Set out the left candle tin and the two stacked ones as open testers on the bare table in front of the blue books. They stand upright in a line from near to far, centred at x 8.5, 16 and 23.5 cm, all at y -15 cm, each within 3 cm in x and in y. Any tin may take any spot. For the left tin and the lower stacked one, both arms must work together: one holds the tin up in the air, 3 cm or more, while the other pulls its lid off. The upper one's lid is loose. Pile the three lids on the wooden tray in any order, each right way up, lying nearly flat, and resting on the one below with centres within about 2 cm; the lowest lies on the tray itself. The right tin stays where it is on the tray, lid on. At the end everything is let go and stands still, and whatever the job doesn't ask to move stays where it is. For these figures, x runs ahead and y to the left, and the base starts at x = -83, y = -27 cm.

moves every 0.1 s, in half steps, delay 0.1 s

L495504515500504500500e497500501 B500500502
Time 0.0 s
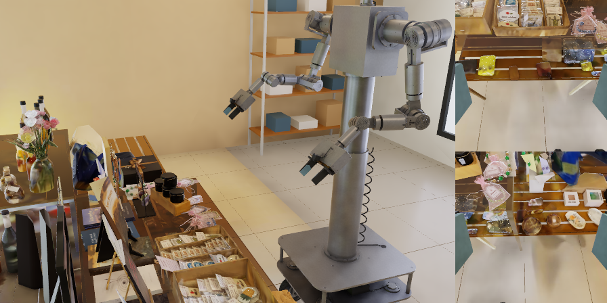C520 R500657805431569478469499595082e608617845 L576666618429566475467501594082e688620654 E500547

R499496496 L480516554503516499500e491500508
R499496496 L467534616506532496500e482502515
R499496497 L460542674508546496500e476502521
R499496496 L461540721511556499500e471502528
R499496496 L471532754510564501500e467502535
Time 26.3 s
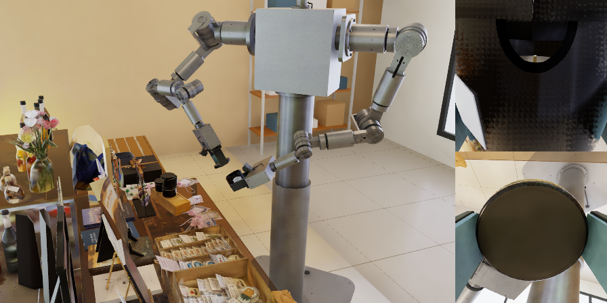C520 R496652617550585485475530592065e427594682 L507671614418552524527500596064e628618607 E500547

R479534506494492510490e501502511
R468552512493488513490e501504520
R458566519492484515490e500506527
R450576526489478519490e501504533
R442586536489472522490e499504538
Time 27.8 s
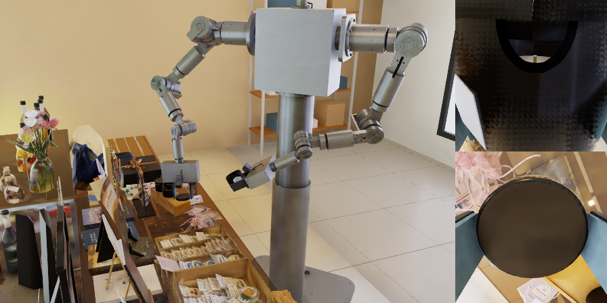C520 R453708660507600494401508514065e427594708 L507671614418552524527500596064e628618607 E500547

R466532583505456511490e500492527
R472524568506464508490e501494520
R481516550505474504490e501496515
R490508530504486503490e500496509
R497502513e499498503
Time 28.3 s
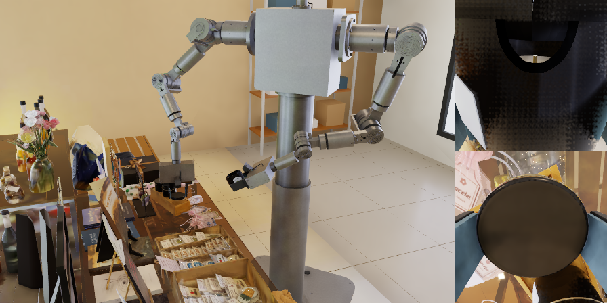C520 R445715677500600499402500480065e428593714 L507671614418552524527500596064e628618607 E500547

hold
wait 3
R496510506
R492518515
R495512512
R500510504
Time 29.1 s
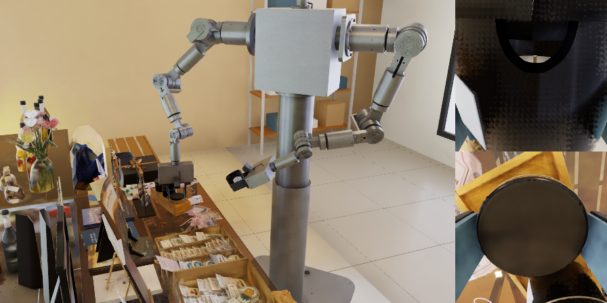C520 R444717680499600500402500479065e428593714 L507671614418552524527500596064e628618607 E500547

R500514500
R500512500
R500508500
R500504500500500500518
R502502499500500500518e494498492
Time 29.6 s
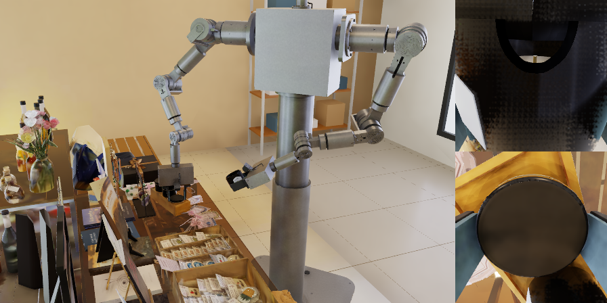C520 R444719680500600500402500479068e429595714 L507671614418552524527500596064e628618607 E500547

R502500499500500500509e494496492
hold
hold
hold
R504488495
R507476492
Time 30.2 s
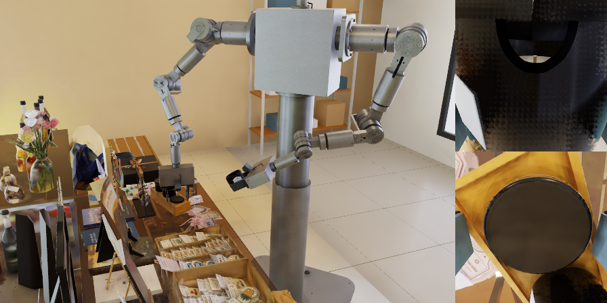C520 R445719680500600501402500479082e429594712 L507671614418552524527500596064e628618607 E500547

R518468477500510496500
R529466465503520492500
R539458453504526491500
R544452446505532488500
R547450442504532487500
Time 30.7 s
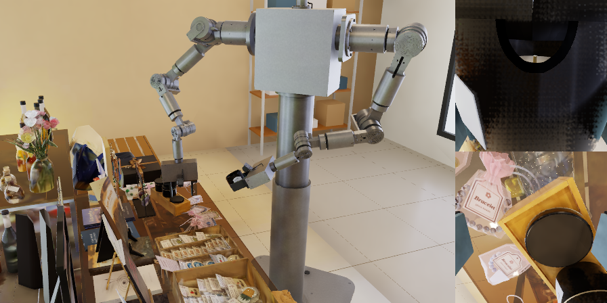C520 R452710673506600503400506495082e426593710 L507671614418552524527500596064e628618607 E500547

R547450442504532487500
R547450442505532488500
R547450442505532488500
R547450442504532487500
R547450442504532487500
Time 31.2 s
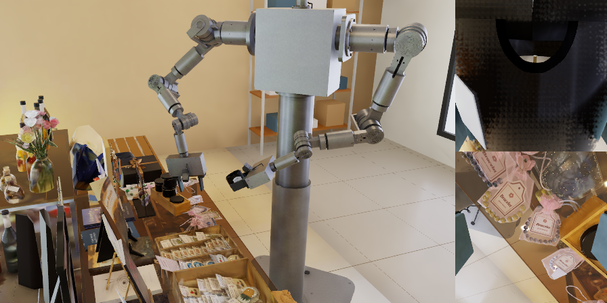C520 R464697658519598505405517526082e425593703 L507671614418552524527500596064e628618607 E500547

R547448442505532488500
R547448442505532488500
R547450442504532487500
R548450444504532487500
R548450444505532488500
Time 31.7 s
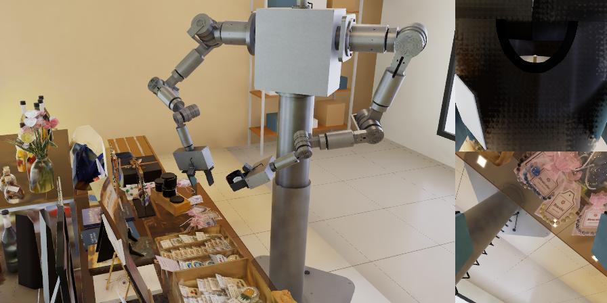C520 R477684644532595502421526555082e427595696 L507671614418552524527500596064e628618607 E500547

R548450444505532488500
R547448442505532488500
R547448442505532488500
R548450444504532487500
R549450446504532487500
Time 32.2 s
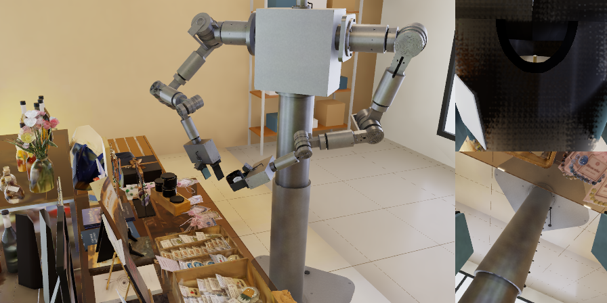C520 R489671629542591496445529578082e430598688 L507671614418552524527500596064e628618607 E500547

R548450444505532488500
R548448444505532488500
R540458455503526489500
R531468464503520492500
R516484483501510497500
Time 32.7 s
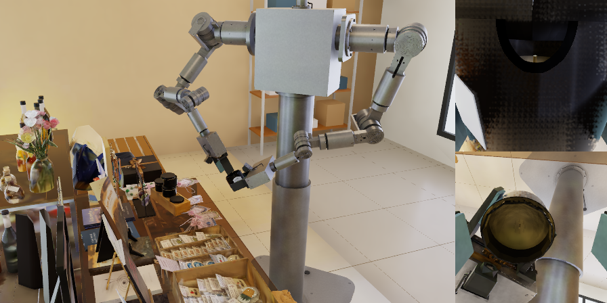C520 R501659616549586487473530592082e435601681 L507671614418552524527500596064e628618607 E500547

R504496495
hold
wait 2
R512514501e504502495
R530542501e512506494
R533550503e516508492
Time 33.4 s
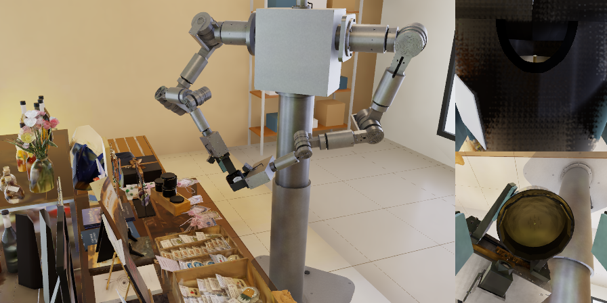C520 R503660614549586485475530592082e436601679 L507671614418552524527500596064e628618607 E500547

R518526504e509504495
R505504502
hold
hold
hold
R500500500500500500472
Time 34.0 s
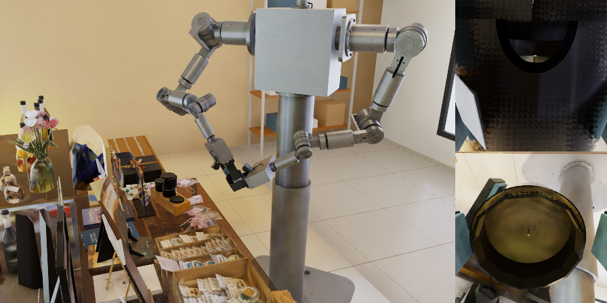C520 R507665614549586486475530592082e438602678 L507671614418552524527500596064e628618607 E500547

R500500500500500500472
R500500500500500500486
R500500500500500500491
R500500500500500500491
R500500500500500500491
L500500500500500500519
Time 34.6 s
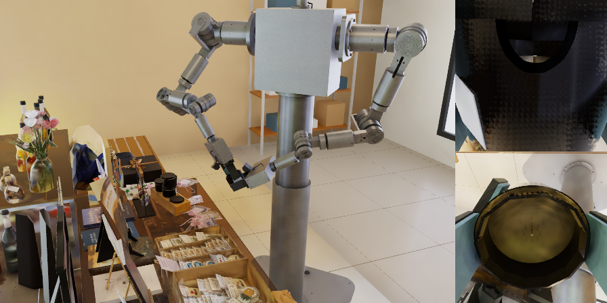C520 R507664614549586485475530592063e438602678 L507671614418552524528500596064e628618607 E500547

L500500500500500500519
L500500500500500500510
hold
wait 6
R490492503
R480484506
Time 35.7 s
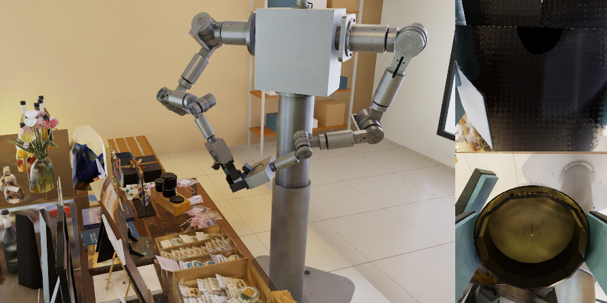C520 R507664614549586486475530592063e437602679 L507671614418551524527500596082e628618607 E500547

R468476507
R460472509
R474484507
R491496500
hold
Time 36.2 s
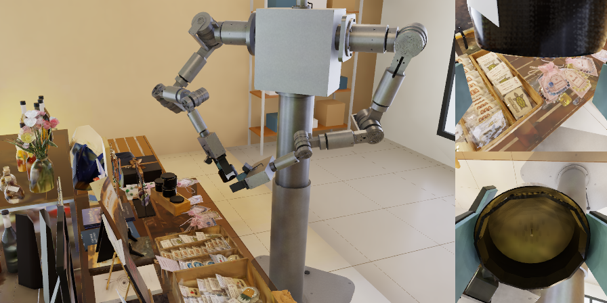C520 R500660617549586486475529592063e433599681 L507671614418551524527500596082e628618607 E500547

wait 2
R497504499e499498498
R487522497501500502490e499500498
R473544496505500504490e503500496
R457564495505500506490e503502496
R444580495505500509490e504502498
